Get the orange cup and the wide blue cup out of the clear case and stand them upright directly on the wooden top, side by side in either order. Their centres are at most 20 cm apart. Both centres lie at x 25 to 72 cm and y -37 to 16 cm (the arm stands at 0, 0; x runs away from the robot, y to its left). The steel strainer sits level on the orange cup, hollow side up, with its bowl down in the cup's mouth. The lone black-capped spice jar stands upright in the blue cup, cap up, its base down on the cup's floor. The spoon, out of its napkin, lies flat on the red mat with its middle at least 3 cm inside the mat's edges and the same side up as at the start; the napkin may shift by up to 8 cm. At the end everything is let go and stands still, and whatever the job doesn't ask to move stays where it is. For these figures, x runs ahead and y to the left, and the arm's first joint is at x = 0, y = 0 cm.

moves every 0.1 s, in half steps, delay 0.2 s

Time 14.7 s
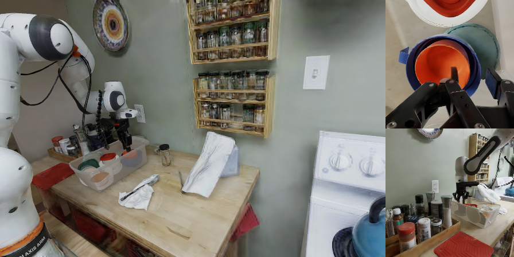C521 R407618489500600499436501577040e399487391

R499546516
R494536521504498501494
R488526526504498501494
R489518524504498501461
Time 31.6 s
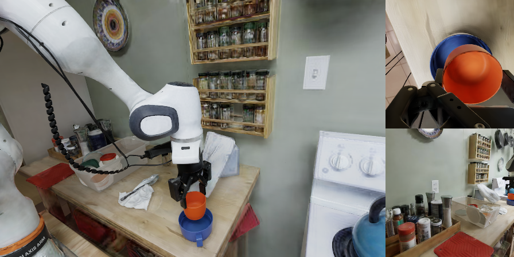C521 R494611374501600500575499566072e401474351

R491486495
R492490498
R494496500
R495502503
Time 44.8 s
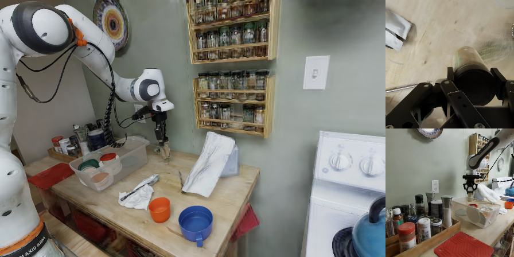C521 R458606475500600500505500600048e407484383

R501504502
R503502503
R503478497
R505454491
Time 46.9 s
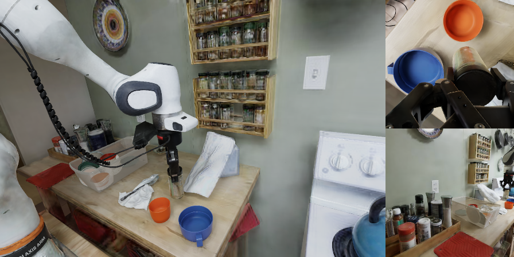C521 R482599386498600502479498598048e389472345

R569520426495488494490
R549556460495492496490
R537584481495494496490
R527586493494498498490
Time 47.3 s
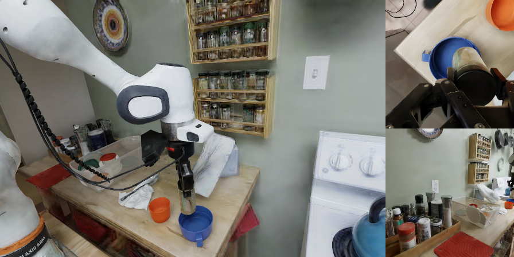C521 R490601372499600503474497596048e393473345

R520578497
R516558501
R516540503
R513520506
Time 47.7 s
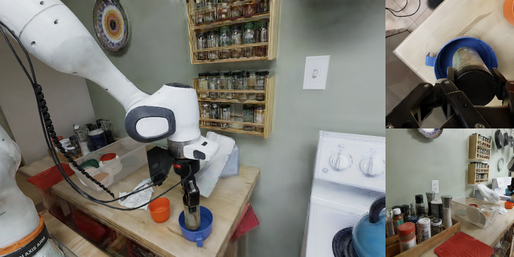C521 R492613371498600500473499596048e401474350

R513506506
R510502507
R511502505
R511502505501498496524
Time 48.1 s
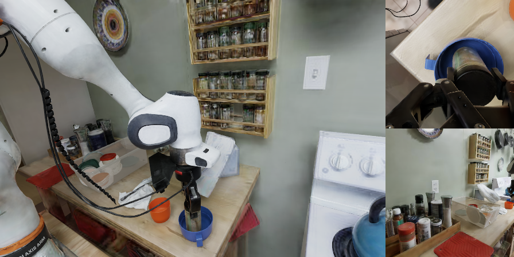C521 R492616371498600500473500596048e404475352

R511502505501498496524
R509502505501498496524
R506502502501500498517
R502502501500500500507
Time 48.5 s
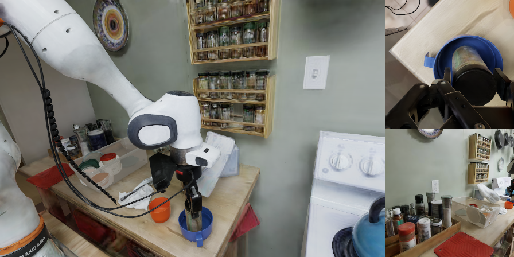C521 R493616371500600501473499596064e404475352

hold
hold
hold
hold
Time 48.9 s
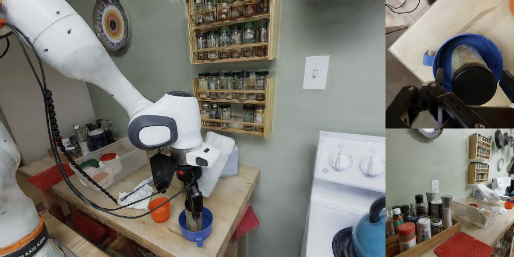C521 R494616371500600501473499596071e404475352

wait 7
R500474500
R500450500
R495404503
R491364504
R475366536498500499460
R459386569499502498460
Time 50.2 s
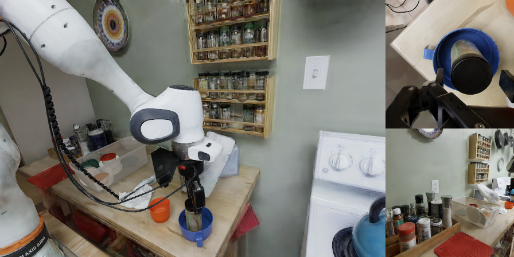C521 R495608373499600501471498596071e400474350

R443430612496502499460
R433466639494502498460
R429488650492502500460
R431498653492502500462
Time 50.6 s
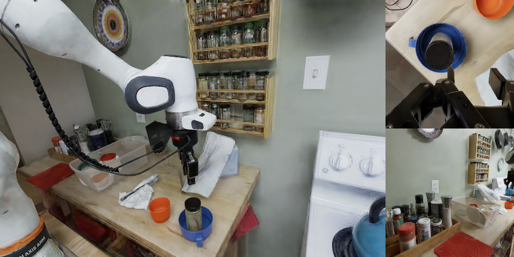C521 R490594388500600504470497595038e392473346

R435500652494504500472
R443500654496504501482
R446502657496504501492
R448502660495504503500
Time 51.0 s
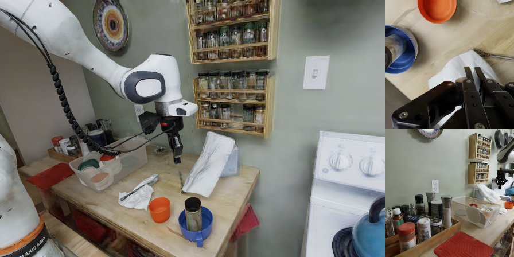C521 R479593413501600502468498595000e391473351

R447504662495506503500
R449504662495506503500
R450506665495506503500
R450506665495506503500
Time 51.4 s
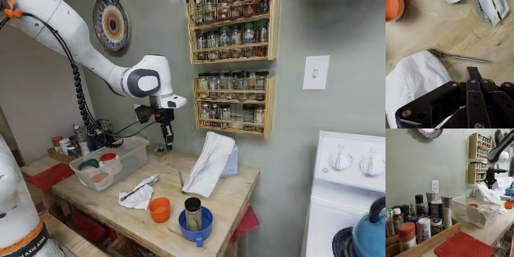C521 R470593439501600503467498594000e395474359

R450506667495506503500
R452506667495504503500
R454504668494504500500
R456504668494504500500
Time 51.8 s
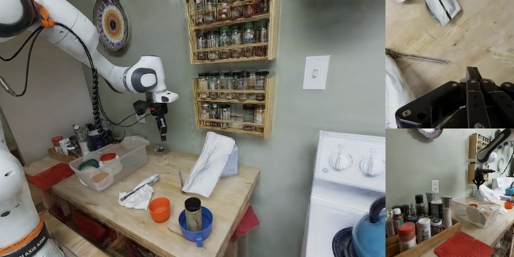C521 R460593464500600503466497594000e400478371

R458506667494504498500
R462506668492504498500
R468522653492506498500
R476536641492506498500
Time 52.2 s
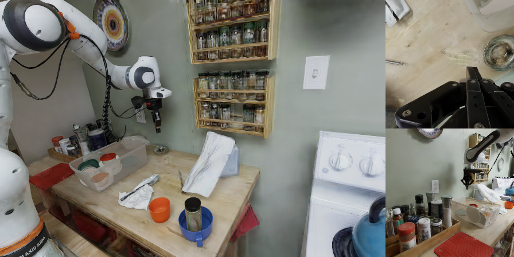C521 R449593493499600503465496594000e404487387

R493584598493506496500
R506624560493506496500
R516642525495506496500
R521640512497506495500
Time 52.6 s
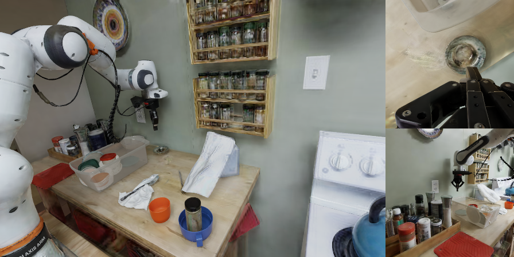C521 R444602507498600501464498593000e407496398

R521604506498506493500
R518570503500506494500
R516530503500506494500
R516506503500506494500
